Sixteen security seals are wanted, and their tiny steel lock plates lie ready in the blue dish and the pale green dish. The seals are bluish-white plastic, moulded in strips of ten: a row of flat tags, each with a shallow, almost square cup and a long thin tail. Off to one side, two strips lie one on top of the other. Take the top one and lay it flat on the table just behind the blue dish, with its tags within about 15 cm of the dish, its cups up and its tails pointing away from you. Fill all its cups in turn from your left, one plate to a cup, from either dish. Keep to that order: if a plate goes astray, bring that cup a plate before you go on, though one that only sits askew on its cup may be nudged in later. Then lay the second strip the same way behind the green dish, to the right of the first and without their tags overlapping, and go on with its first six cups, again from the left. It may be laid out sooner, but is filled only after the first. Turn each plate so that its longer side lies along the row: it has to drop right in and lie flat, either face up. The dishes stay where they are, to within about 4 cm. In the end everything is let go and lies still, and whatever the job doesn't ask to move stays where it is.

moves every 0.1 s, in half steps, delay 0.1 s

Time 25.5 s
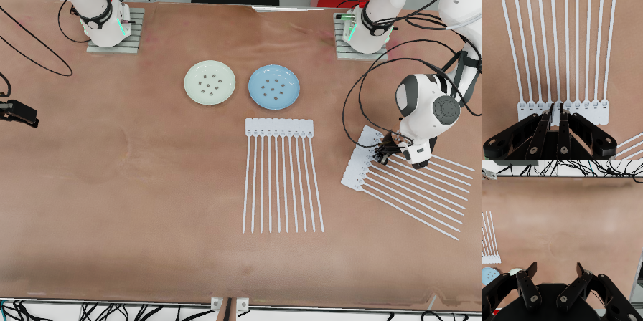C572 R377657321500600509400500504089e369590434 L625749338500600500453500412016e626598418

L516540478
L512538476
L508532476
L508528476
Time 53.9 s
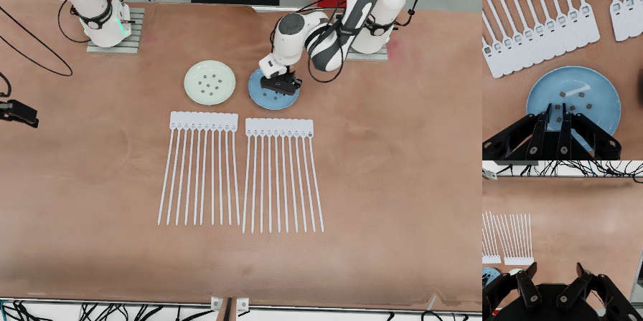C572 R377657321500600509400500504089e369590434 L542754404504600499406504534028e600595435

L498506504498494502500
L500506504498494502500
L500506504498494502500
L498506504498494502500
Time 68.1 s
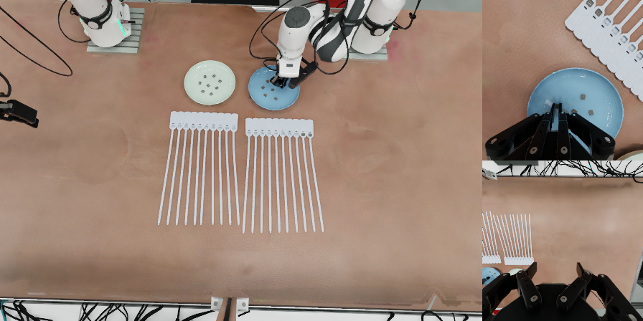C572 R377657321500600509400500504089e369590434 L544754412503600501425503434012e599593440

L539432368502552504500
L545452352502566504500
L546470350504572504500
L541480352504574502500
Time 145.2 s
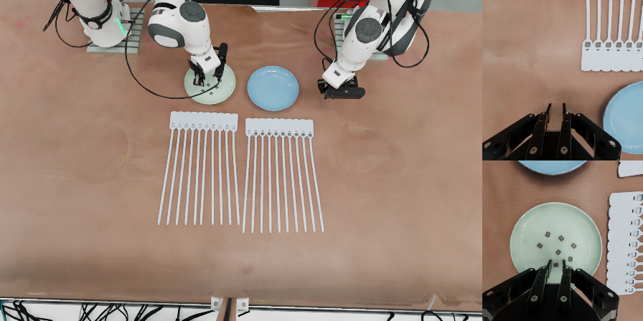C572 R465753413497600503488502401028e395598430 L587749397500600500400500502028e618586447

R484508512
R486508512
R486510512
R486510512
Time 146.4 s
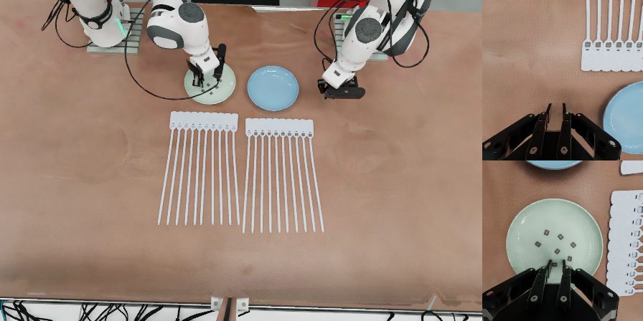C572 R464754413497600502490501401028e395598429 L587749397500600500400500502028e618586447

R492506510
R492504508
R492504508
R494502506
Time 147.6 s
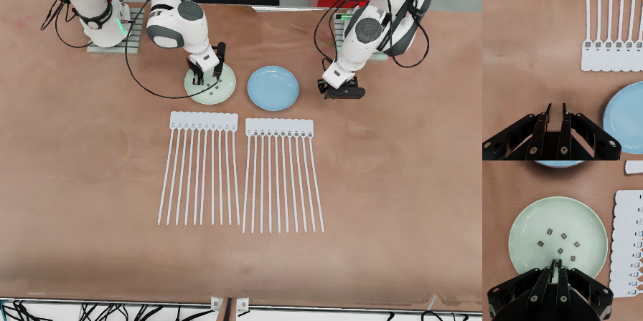C572 R464755414497600501490501400012e395598429 L587749397500600500400500502028e618586447

R490488498
R490474498
R510450476500512502500
R530426454500524502500
R561428421498548502500
R587438397498566502500
R599458393498582502500
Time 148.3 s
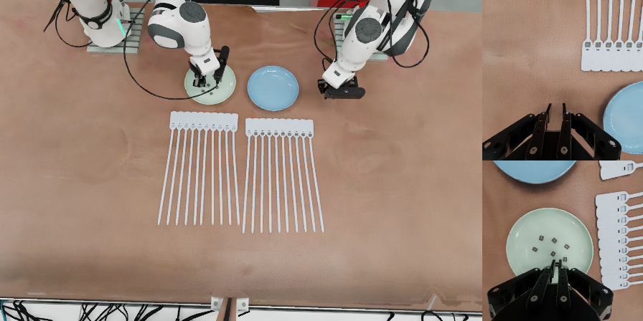C572 R468750408498600501475500403012e394598430 L587749397500600500400500502028e618586447

R605478397502590500500
R609498407506596500500
R611508413508598498500
R613510413510598498500
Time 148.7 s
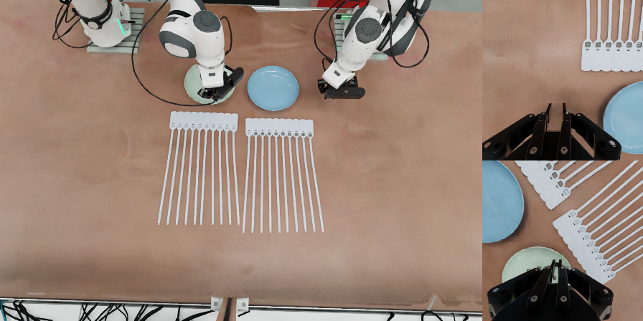C572 R480745391498600498434497425012e398601426 L587749397500600500400500502028e618586447

R615508411508598498500
R617504405508596498500
R621500403508594498500
R617504409508580498500
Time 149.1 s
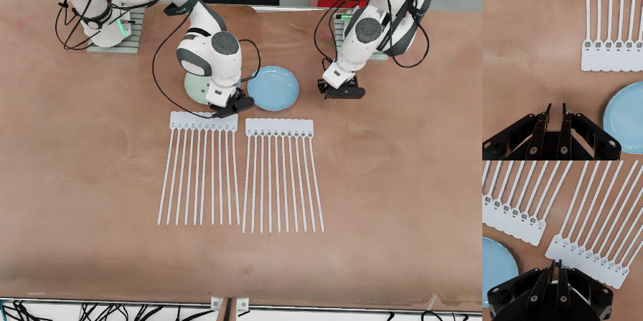C572 R493746376499600498406499466012e407611420 L587749397500600500400500502028e618586447

R611508415508566498500
R593518437508546498500
R578526455508530496500
R558526473508518498500
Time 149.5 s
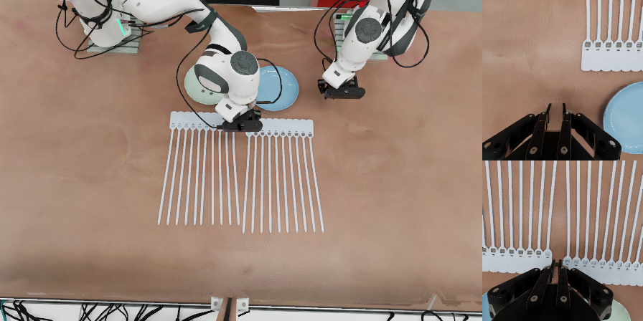C572 R505748363500600498400499498012e415622416 L587749397500600500400500502028e618586447

R544522488508510498500
R534512496508506498500
R528502502508504498500
R522494506508502498500
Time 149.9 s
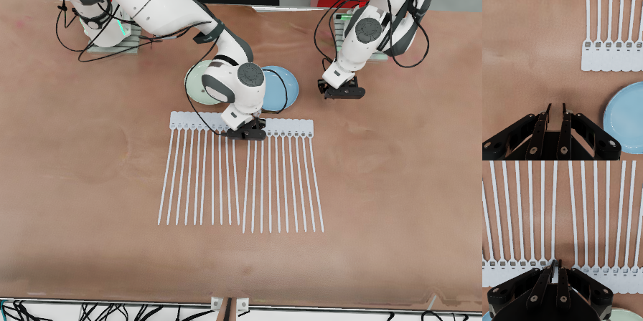C572 R509754360500600498400500503012e418629414 L587749397500600500400500502028e618586447

R520488506508502498500
R520486508508502498500
R518486508508502498500
R518488508508502498500
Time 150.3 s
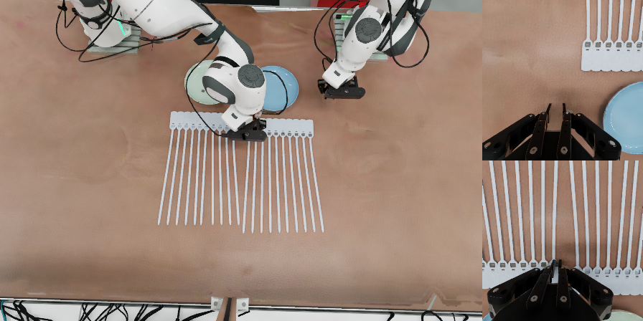C572 R509754360500600498400500504012e419630414 L587749397500600500400500502028e618586447

R516490506506500500500
R512494504
R508500502
R504502500
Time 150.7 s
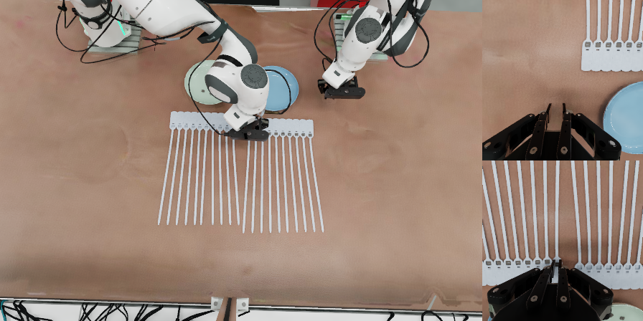C572 R511752361500600501400500505012e419630414 L587749397500600500400500502028e618586447

hold
hold
hold
R496498500
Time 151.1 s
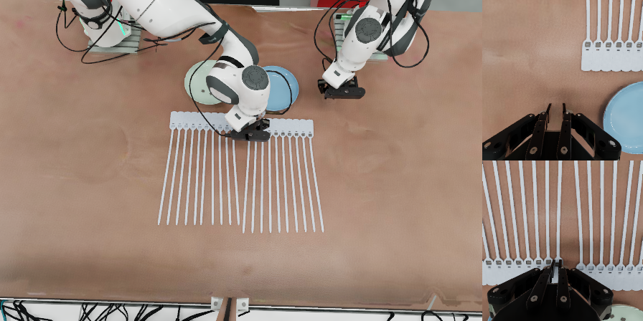C572 R512753360500600501400500504012e420631414 L587749397500600500400500502028e618586447

R496498500
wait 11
R498502502e498498498
R498510500e500504498
R498516500e500506496
R498516500e500506496
R500514500
R502512500
R504510498
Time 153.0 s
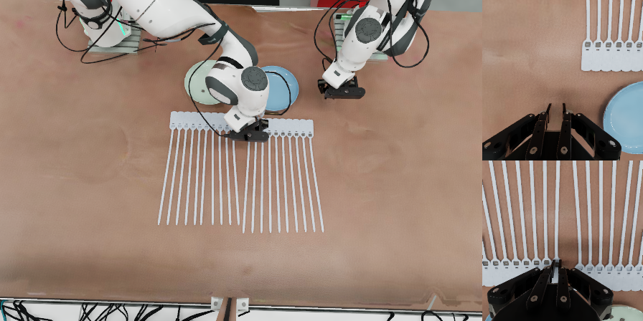C572 R511754361500600502400500504012e420631414 L587749397500600500400500502028e618586447

R504510498
R506508498
R506508498
R506506496
R504504496
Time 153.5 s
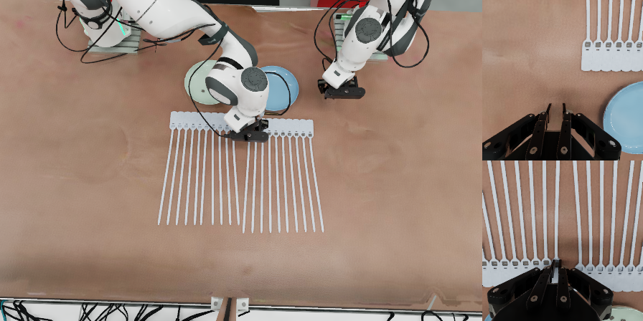C572 R511754361500600502400500504012e420631414 L587749397500600500400500502028e618586447

R504502496
R502500496
R502498496
R502498496
hold
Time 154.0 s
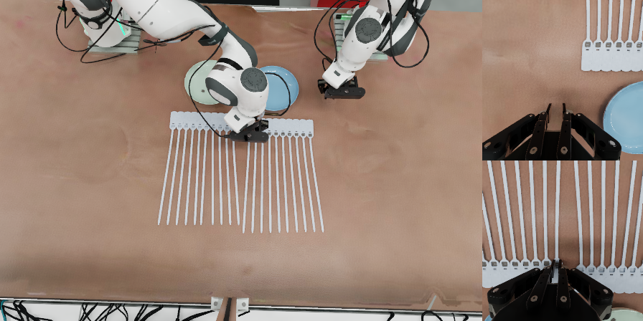C572 R511755361500600502400500504012e420632414 L587749397500600500400500502028e618586447

hold
hold
hold
hold
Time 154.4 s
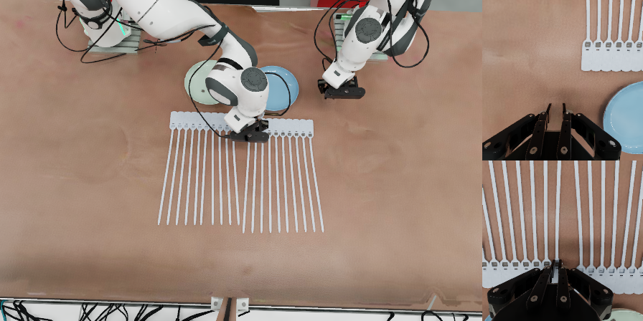C572 R511755360500600501400500503012e420632414 L587749397500600500400500502028e618586447

hold
hold
hold
Re500502498
R498498500e500500500
Re500500500
R498496500e500500502
hold
hold
R496498502
R496498502
R496498502
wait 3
R498498500500500500516
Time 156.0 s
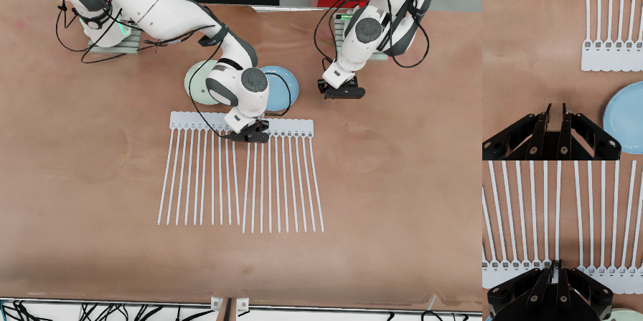C572 R512755360500600501400500504012e420632413 L587749397500600500400500502028e618586447

R500498500500500500516
R500498500500500500516
R500496500
R496484502
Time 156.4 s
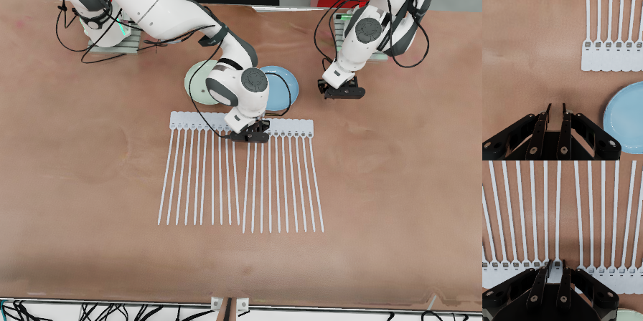C572 R512755360500600501400500504028e420632413 L587749397500600500400500502028e618586447

R494472504
R466452532500502502500
R441434559500506502500
R401444599500510502500
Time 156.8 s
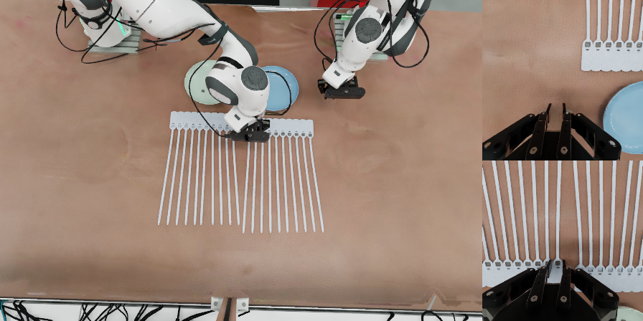C572 R511752360500600501400500504028e419629414 L587749397500600500400500502028e618586447

R369458627498514502500
R345474646498518502500
R334484654496520502500
R330486652496520500500
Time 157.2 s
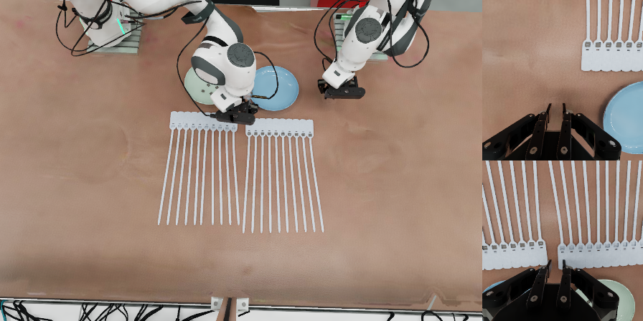C572 R498748375498600500401498511028e412615421 L587749397500600500400500502028e618586447

R331484648494520500500
R349492630494518498500
R367500613494514498500
R403510581496510496500
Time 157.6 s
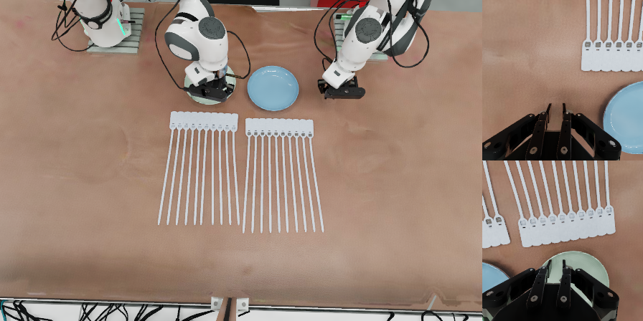C572 R477749395496600500402496521028e403601431 L587749397500600500400500502028e618586447

R431520555496506496500
R456520528496504496500
R472520514494502496500
R482514506494502496500
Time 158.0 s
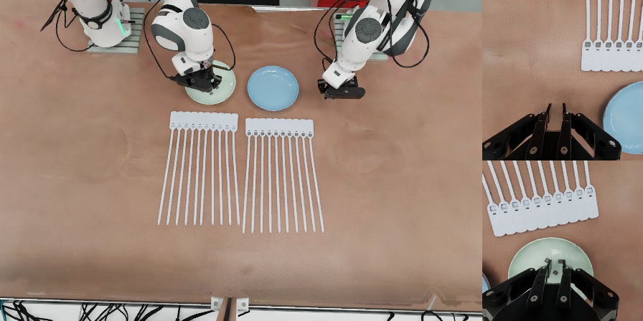C572 R468752405496600500403496524028e400597435 L587749397500600500400500502028e618586447

R488512504
R492510502
R494508502
R494508500
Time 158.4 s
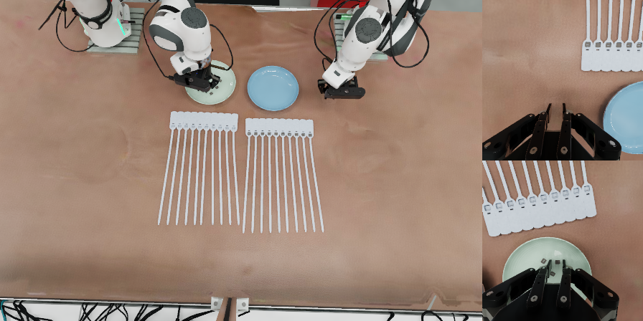C572 R466753405496600499403497524028e400597435 L587749397500600500400500502028e618586447

R494510502
R494510502
R496512502
R496512502
R496512502
R496514502
R496514502
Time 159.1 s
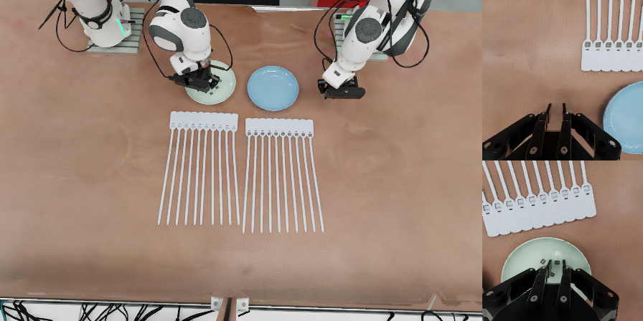C572 R466754405496600498403497524028e400598435 L587749397500600500400500502028e618586447

R496512502
R498508502
R498504500
hold
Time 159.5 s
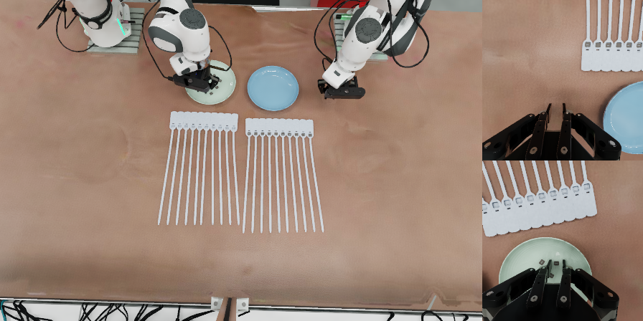C572 R466755405497600498403498525028e401598435 L587749397500600500400500502028e618586447

hold
hold
hold
hold
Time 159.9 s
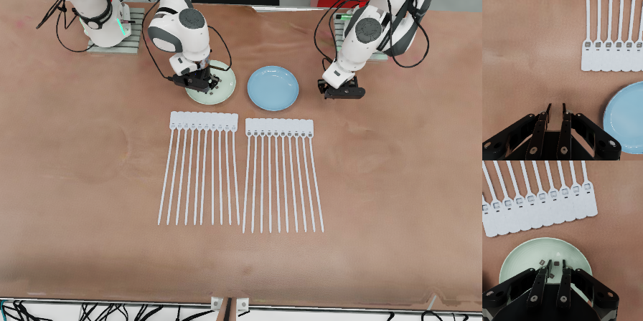C572 R466755405498600497403498525028e401598435 L587749397500600500400500502028e618586447

R498502502500500500484
R498502502500500500484
R498504502500500500484
R494498502
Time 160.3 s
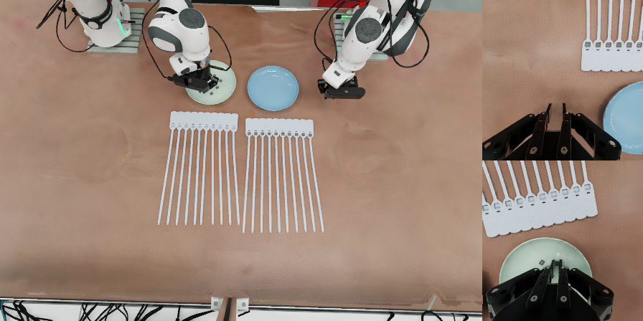C572 R466755405498600497403498525012e401598435 L587749397500600500400500502028e618586447

R494498502
R494496502
R494482502
R494468502
R514444476502496500500
R535420448502492500500
R567424405504484500500
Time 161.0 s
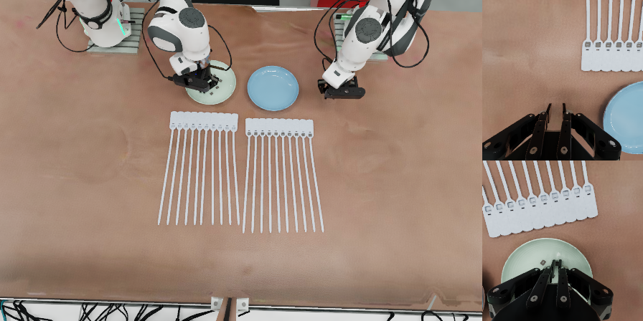C572 R467753404498600497403499524012e401598435 L587749397500600500400500502028e618586447

R593440375506478498500
R609466361510474498500
R621492359514470498500
R619520375516474498500
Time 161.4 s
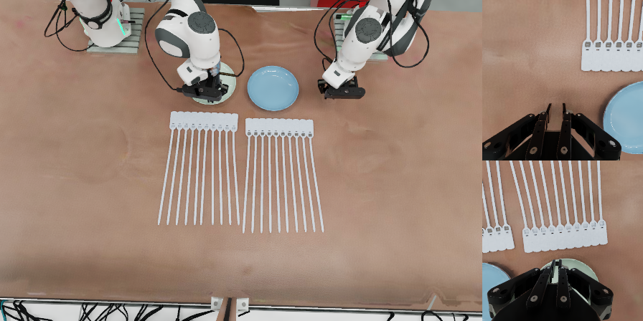C572 R478743385499600494401500513012e401600432 L587749397500600500400500502028e618586447

R615534391516478498500
R593544421516486498500
R573544445514490498500
R552536469512494498500
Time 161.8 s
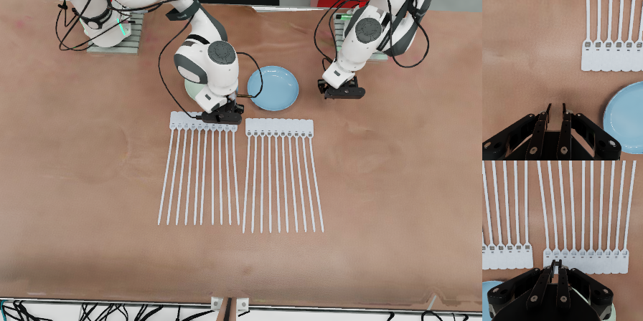C572 R491747368499600497400499504012e408611421 L587749397500600500400500502028e618586447

R536526484510496498500
R524514494508496498500
R516506498508496498500
R514498500508496500500
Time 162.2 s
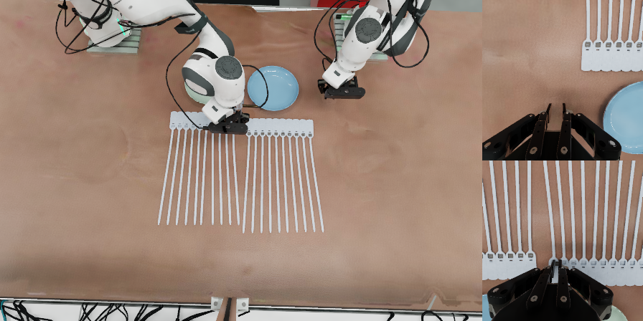C572 R495753365500600498400500503012e411618417 L587749397500600500400500502028e618586447

R512494502508496500500
R512492502506496500500
R512492504506496498500
R510492504506496498500
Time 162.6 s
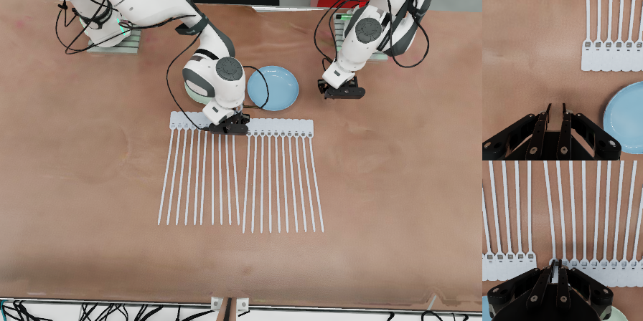C572 R495753365500600499400500503012e411618416 L587749397500600500400500502028e618586447

R510494504506496500500
R510494504508496500500
R508496504506498498500
R506498502
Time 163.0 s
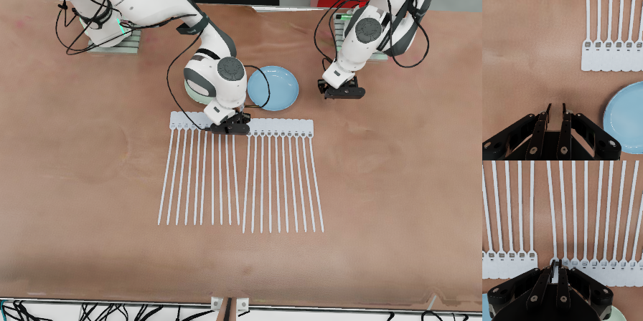C572 R496752365499600500400499501012e412619416 L587749397500600500400500502028e618586447

hold
hold
hold
hold
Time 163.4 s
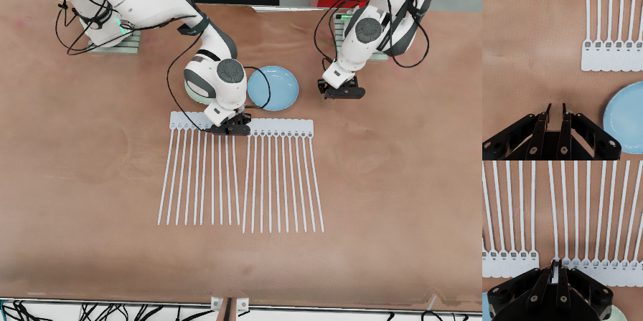C572 R496752365500600501400500501012e411619415 L587749397500600500400500502028e618586447

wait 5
R502504500e502504500
R504512502e506508498
R506518502e508512496
R506516502e508512496
R508512500
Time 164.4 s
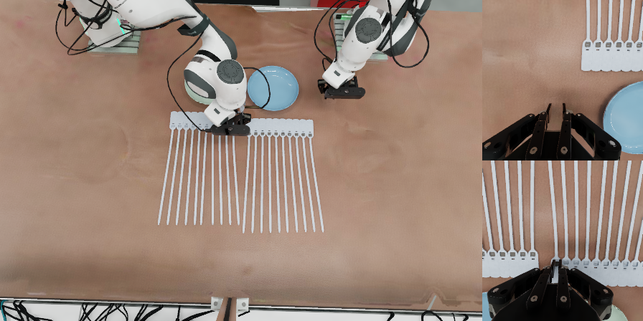C572 R496753365500600502400500501012e411619415 L587749397500600500400500502028e618586447

R508508496
R508504494
R508502494
R508504496
R506504496
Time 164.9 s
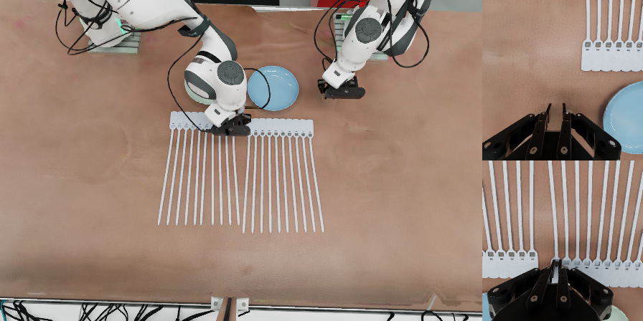C572 R496754366501600502400500501012e412620415 L587749397500600500400500502028e618586447

R504504498
R502502498
hold
hold
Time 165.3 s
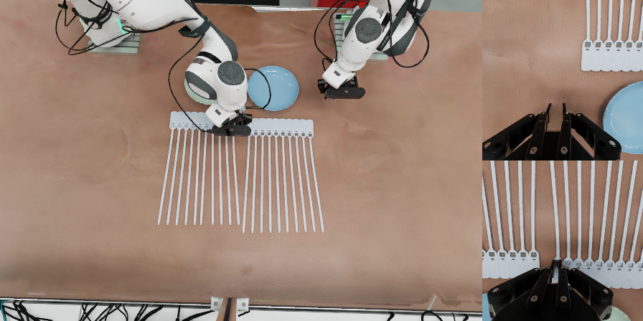C572 R497755366501600502400501501012e412621415 L587749397500600500400500502028e618586447

R498500496
R496500496
R496500496
R496500496
R496500496
hold
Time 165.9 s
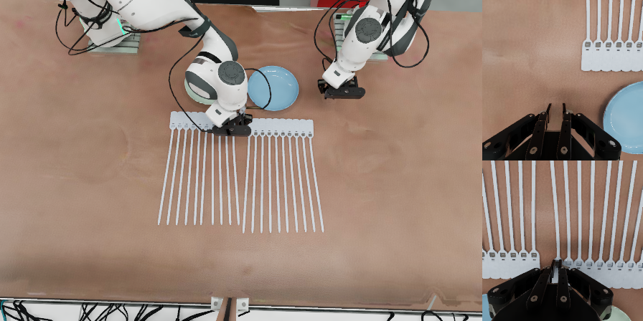C572 R497754365501600502400501501012e412621415 L587749397500600500400500502028e618586447

hold
hold
hold
hold
R500500502500500500516
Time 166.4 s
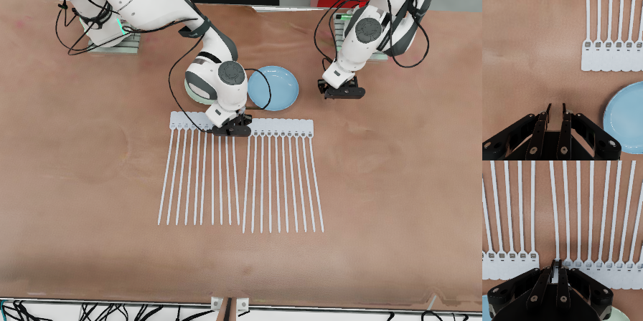C572 R497755365501600501400501501012e412621415 L587749397500600500400500502028e618586447

R500498500500500500516
R500498500500500500515
hold
R498486504
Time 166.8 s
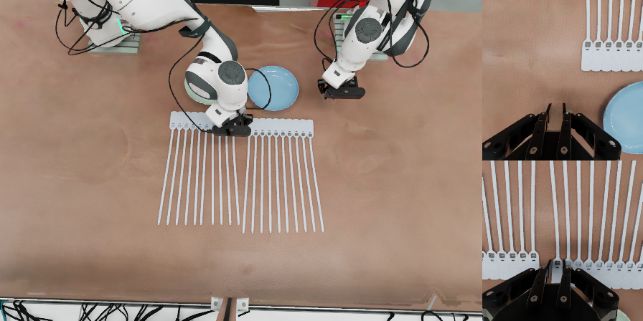C572 R497755365501600501400501501028e412620415 L587749397500600500400500502028e618586447

R498474506
R484452540502486500500
R471432576502472500500
R449438625502452500500
R428450659502438500500
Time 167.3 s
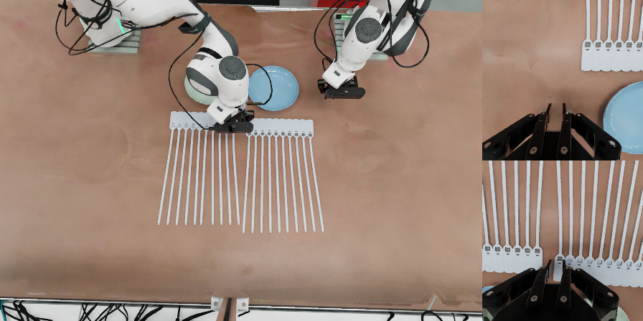C572 R498751369501600501400501494027e411618417 L587749397500600500400500502028e618586447

R412464675502428500500
R402476677502422500500
R400482675500422498500
R400482669500422498500
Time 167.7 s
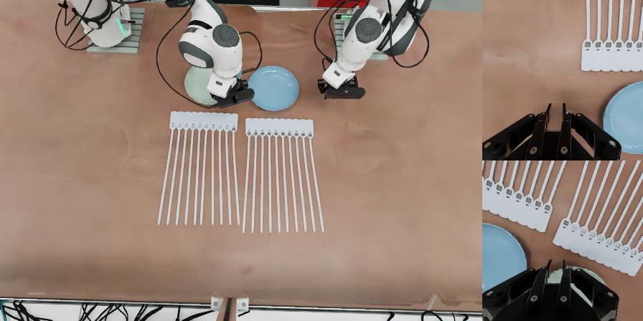C572 R492748393501600503408502461027e406607424 L587749397500600500400500502028e618586447

R408492651500434498500
R413500631498444500500
R429512591498460500500
R443520561498472500500
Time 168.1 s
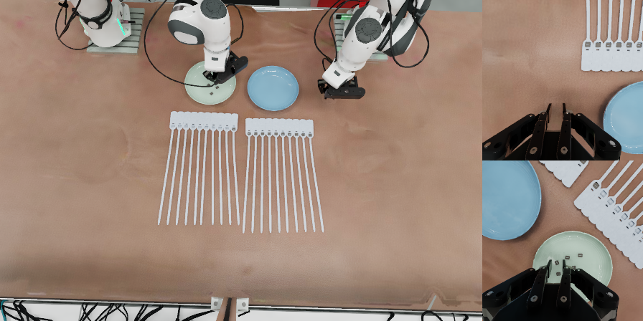C572 R483749416501600505425504434027e401600431 L587749397500600500400500502028e618586447

R458520532498482498500
R470518518498490498500
R478514510498494498500
R482512508
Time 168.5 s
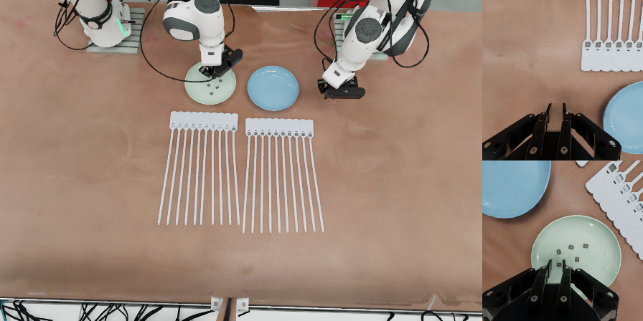C572 R479752422501600504431504428027e401600432 L587749397500600500400500502028e618586447

R486510508
R488510508
R488510508
R488510508
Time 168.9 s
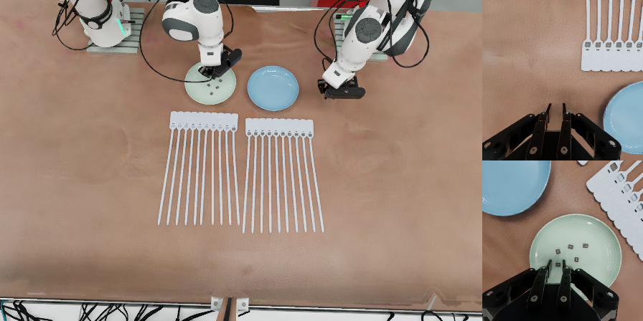C572 R478753422501600503432503427027e402600432 L587749397500600500400500502028e618586447

R488510508
R488510508
R488510508
R490510508
